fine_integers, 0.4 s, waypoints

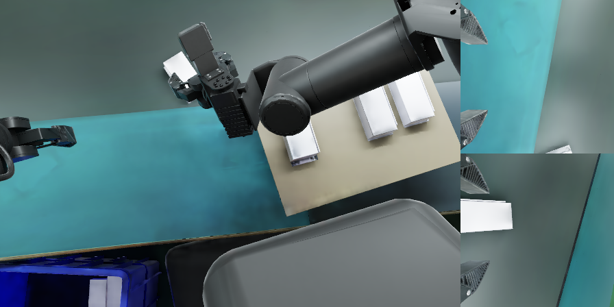R 493 47 85, 64 21 -74, 31 -95 0, 85. L 340 323 238, 18 1 -98, 7 -100 0, 85. Camera 148 47 867, 18 -4 -98, -21 -98 0
49321,4741,8512,-27875,-4425,-10860,8525,33968,32267,23802,-31181,-1115,-2880,8534

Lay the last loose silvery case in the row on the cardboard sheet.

50654,7710,5610,-27393,-4816,-11452,8584,33961,32245,23796,-31176,-1136,-2875,8626
